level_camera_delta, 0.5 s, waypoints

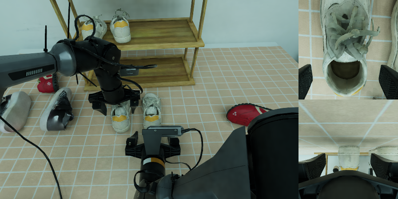R 0 460 277, 1 46 89, -100 0 1, 91. L -107 425 351, 0 99 11, 100 -1 7, 80. Camera 496, -2 73 68, 100 2 0

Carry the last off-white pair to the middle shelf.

R501500500500500500499 L474487473548501461501
